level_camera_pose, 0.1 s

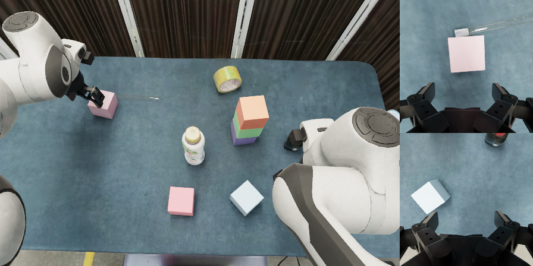R 244 669 146, 0 100 -2, 99 0 11, 85. L -352 741 415, 1 100 1, 96 -1 -29, 85. Camera 869, 0 92 38, 100 0 0
R561667287500600498599500511085 L412685354501600501596499471085

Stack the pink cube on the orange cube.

R563670283500600500599500513085 L415692367500600500598500480085
